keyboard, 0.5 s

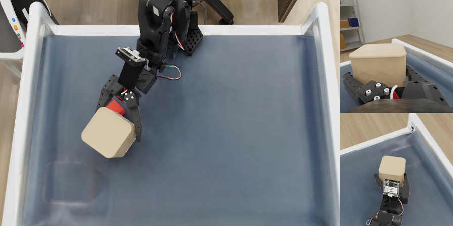R -136 628 151, -59 12 -80, -80 0 60, 79. Camera 712, -1 96 26, 100 1 0

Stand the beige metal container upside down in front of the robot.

> d44 f5 s32 k1 q12 j1 x40
